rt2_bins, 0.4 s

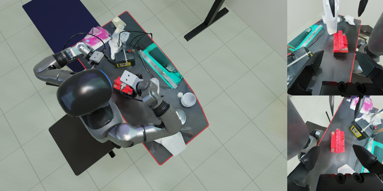R 152 44 180, -28 61 -74, 90 43 1, 81. L 127 174 151, 29 -81 -51, -93 -36 4, 81. Camera 70 -182 905, 15 19 -97, 78 -62 0

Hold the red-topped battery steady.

1 128 128 128 128 128 128 0 128 128 128 128 128 128 0
